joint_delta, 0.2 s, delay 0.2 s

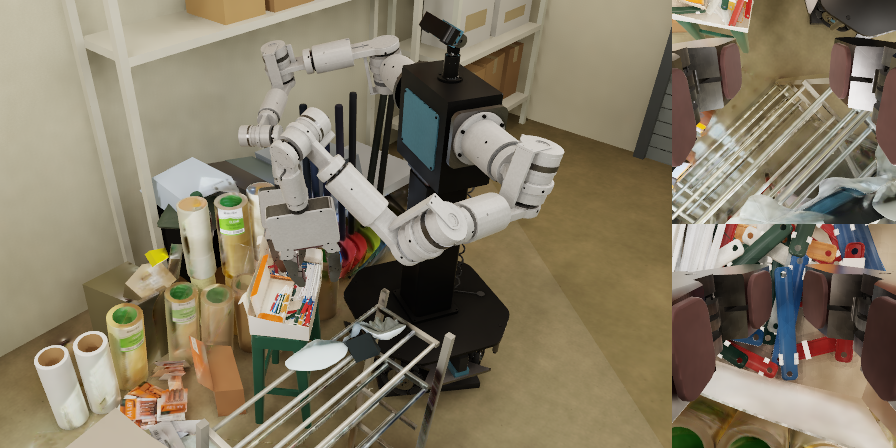R joints -13 72 -2 -78 85 69 -23, 456 -119 462, 4 24 -97, 99 -17 0, 32. L joints -12 68 144 62 75 130 48, 490 277 736, -21 -23 -95, -94 31 13, 73. Camera 882 1464 1756, -29 -77 -56, -94 35 0

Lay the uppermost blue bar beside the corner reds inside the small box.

R498501499500498498500498 L500500500500500500500499
